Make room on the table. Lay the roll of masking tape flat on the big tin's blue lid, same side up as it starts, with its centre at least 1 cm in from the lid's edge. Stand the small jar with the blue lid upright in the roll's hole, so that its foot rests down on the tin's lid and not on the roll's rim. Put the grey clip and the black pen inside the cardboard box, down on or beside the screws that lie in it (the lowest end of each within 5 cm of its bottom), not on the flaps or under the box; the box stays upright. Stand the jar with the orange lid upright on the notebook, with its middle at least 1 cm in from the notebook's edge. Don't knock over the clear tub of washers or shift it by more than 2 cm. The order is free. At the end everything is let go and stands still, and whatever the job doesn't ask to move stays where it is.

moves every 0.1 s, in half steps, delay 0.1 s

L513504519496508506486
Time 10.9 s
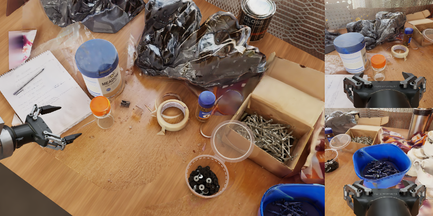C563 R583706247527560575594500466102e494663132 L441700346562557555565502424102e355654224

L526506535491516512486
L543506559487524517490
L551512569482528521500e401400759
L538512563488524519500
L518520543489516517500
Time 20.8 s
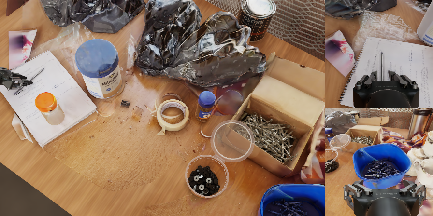C563 R583706247527560575594500466102e494663132 L387735399535582546579500439031e339620292

L493508498499500503470
L495508493498500501481
L496506495
L496504495
L496504495
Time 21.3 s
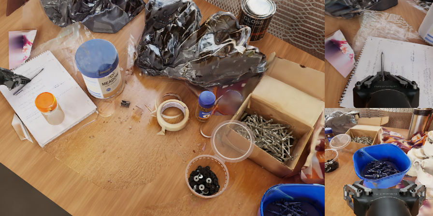C563 R583706247527560575594500466102e494663132 L387736400535582546580500439006e340620293

L500484494
L504464492
L511454494
L512454493
L507472495
L501492496
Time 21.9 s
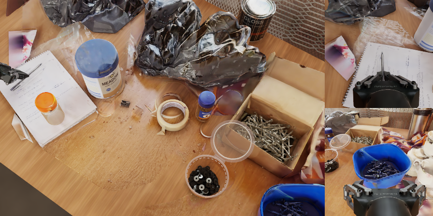C563 R583706247527560575594500466102e494663132 L388727400535582546580500439006e338620288

L495504493
L496504495
L496504495
L496504495
L496504495
L496504495
L497502497
L497502497
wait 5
L507488514
L516474526
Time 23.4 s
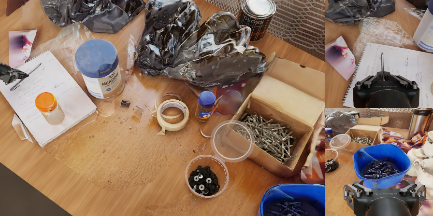C563 R583706247527560575594500466102e494663132 L388726399534582545580500439006e338620288

L540444551
L558426566
L584414567502504499496
L597414556
L615418535502520499496
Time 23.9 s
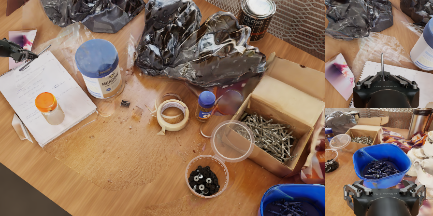C563 R583706247527560575594500466102e494663132 L401712411534583544579500439006e342619298

L626424518503538501496
L625432504501540502496
L624436495501538502496
L625448480501536502495
L626456471499534503496
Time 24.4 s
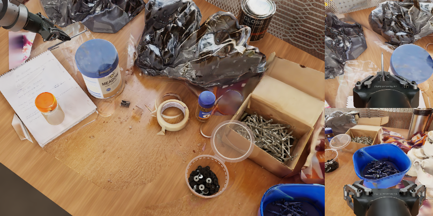C563 R583706247527560575594500466102e494663132 L433695412546583532556501417006e351614313

L629458464499534503496
L629460462499534504495
L629470457499534503496
L629474455499536503495
L626480454499536503496e579442554
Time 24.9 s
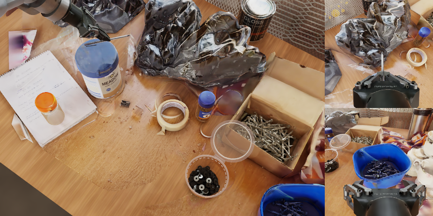C563 R583706247527560575594500466102e494663132 L466686402551585515527500404006e364605327

L627482456501534502496e589438551
L622488454501520502496
L623492451500508500496
L624500444500508500496
L627500439501508502496e593460528
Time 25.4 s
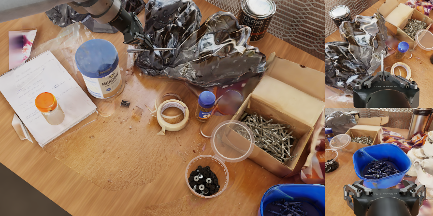C563 R583706247527560575594500466102e494663132 L499682389553585504508500400006e385594339

L625504440501506502496e600456523
L622506443503506501496
L619514442500506500496
L621516439500506500496e612478510
L621514441502506499496e620474501
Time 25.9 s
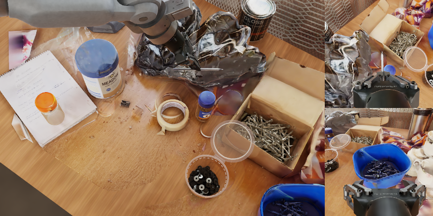C563 R583706247527560575594500466102e494663132 L532685373553585501503499400006e410589345

L618518444503506501496
L617528447
L618532444500504500496
L616540445500506500496e627508475
L615548448500506500496e628512466
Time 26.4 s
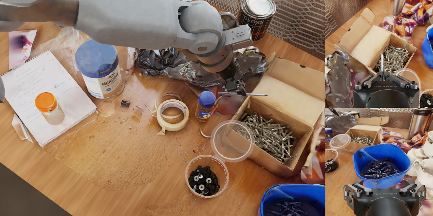C563 R583706247527560575594500466102e494663132 L562692357552585498498499400006e440590344

L598558460
L584566467502502499496
L568570475
L558570479
L541578489
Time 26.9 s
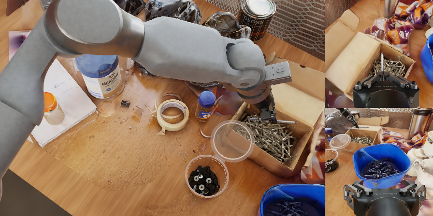C563 R583706247527560575594500466102e494663132 L584708345552585496494499400006e464600337

L530584494
L513572502
L506554504
L505532507
L503526501
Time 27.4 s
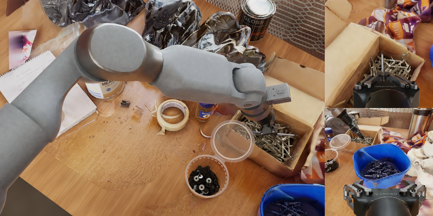C563 R583706247527560575594500466102e494663132 L589726344552585497495500400006e472612333

L504512499
L502504499
hold
hold
L500502500501500502518
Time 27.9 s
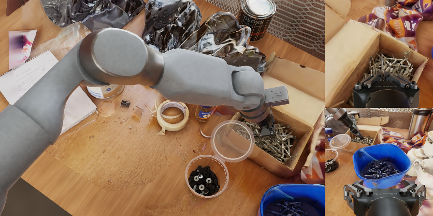C563 R583706247527560575594500466102e494663132 L589728344552585497495500400006e472615333

L500502500501500502517
L502500499500500500514
L500498500
hold
hold
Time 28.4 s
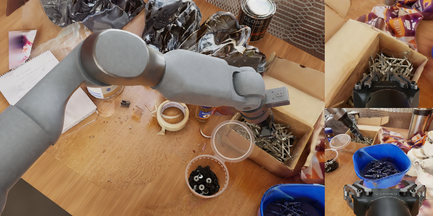C563 R583706247527560575594500466102e494663132 L589728344552586497495500400022e473614333

L501496504
L497474503
L492452503
L474422505501486497519
L455410504502470495519
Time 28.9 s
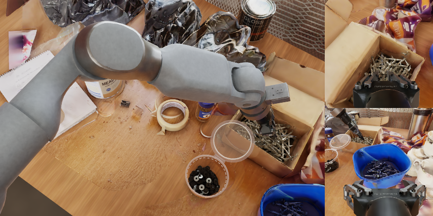C563 R583706247527560575594500466102e494663132 L587722345552585499498501400025e469610335

L419418493500462494513
L394432483500460494500
L377448483501460496500
L374456480500460494500
L369478486502456493500
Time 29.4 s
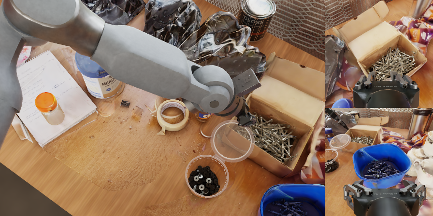C563 R583706247527560575594500466102e494663132 L563704350552582523537503407040e444598345

L368496488502456495500
L367520486501458496500
L370536494500456494500
L382562496501454496500
L396576501501454496500
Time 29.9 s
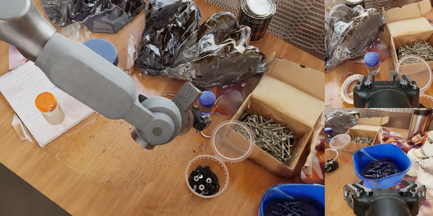C563 R583706247527560575594500466102e494663132 L529707352542578547574501432040e425600348

L431582508499474498500
L457584516500492500500
L482564521
L493548517
L507520512e521498499
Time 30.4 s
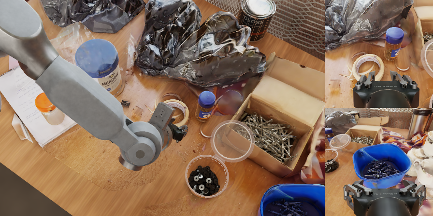C563 R583706247527560575594500466102e494663132 L516726355535577553584500445040e425611349

L502506506e516490498
L504494505
L503496501
L503498501
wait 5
L509516514
L518534525
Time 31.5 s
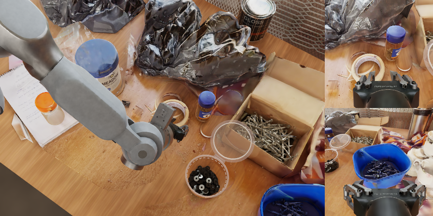C563 R583706247527560575594500466102e494663132 L517728356536577554584500445040e428611349

L515542529
L512540528e535504496
L510534522e538496495
L511524524
L505512515500498500460
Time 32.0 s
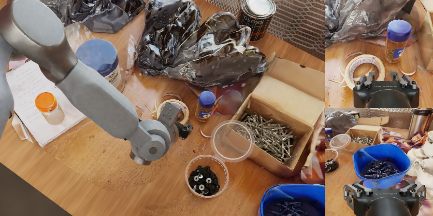C563 R583706247527560575594500466102e494663132 L521736362536577553584500445040e434613349

L499508503499498503460
L501502497498500501472
L501500497500500500485
L501500497500500500485
L499502498500500500485
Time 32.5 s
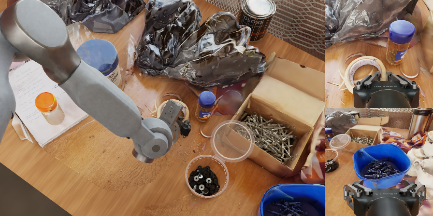C563 R583706247527560575594500466102e494663132 L521738363535577554584500446016e435613348

L497482499
L494460500
L491448505e485450499
L492448503e485450499
L496470501
L497492497
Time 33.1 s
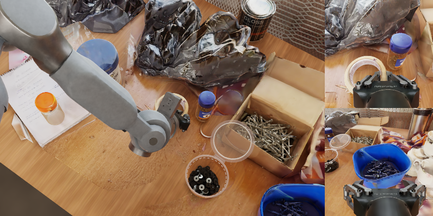C563 R583706247527560575594500466102e494663132 L520728364535577554584500446016e432606348

L495502498
L496502499
hold
hold
hold
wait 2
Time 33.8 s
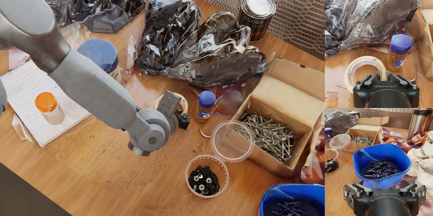C563 R583706247527560575594500466102e494663132 L519728364535577554584500446016e431604348

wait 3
L500476500
L498454501
L496412508
L486388509
L466378523
L445384531
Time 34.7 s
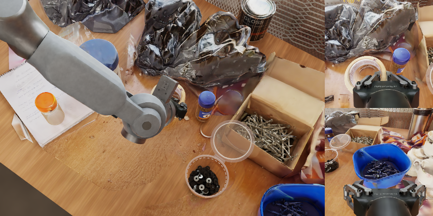C563 R583706247527560575594500466102e494663132 L515710366534577554584501446016e420595347

L420410544e359468470
L406432551e350494461
L391456557
L392460560
L388476562
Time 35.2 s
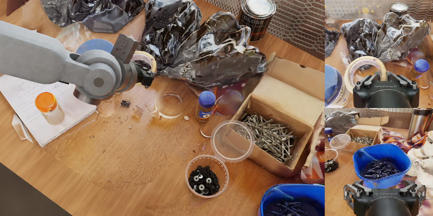C563 R583706247527560575594500466102e494663132 L492691379535577554584501445016e385590337

L387484564
L393500562
L401510561
L432524542
L463530526
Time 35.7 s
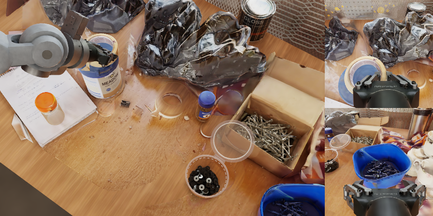C563 R583706247527560575594500466102e494663132 L465691394535577554584500445016e358604321

L488528509
L495528504
L501514502500500500523
L499502503500500500523
L499500503500500500520
